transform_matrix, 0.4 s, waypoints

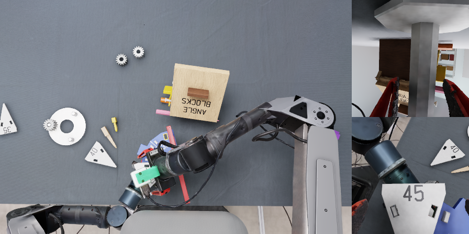R 209 89 198, -23 60 -77, 94 35 -1, 98. L 263 70 68, 81 -49 -34, 51 86 -3, 45. Camera 279 0 995, 11 1 -99, -2 -100 -1
right matrix: -0.265 0.936 -0.232 0.209 0.721 0.352 0.596 0.089 0.640 -0.009 -0.769 0.198; gripper: 0.098
left matrix: -0.302 0.510 0.806 0.263 0.151 0.860 -0.488 0.070 -0.941 -0.026 -0.336 0.068; gripper: 0.045

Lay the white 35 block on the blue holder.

right matrix: -0.263 0.937 -0.229 0.208 0.715 0.349 0.606 0.089 0.647 -0.004 -0.762 0.199
left matrix: -0.274 0.514 0.813 0.265 0.146 0.858 -0.493 0.069 -0.951 -0.017 -0.310 0.075; gripper: 0.048
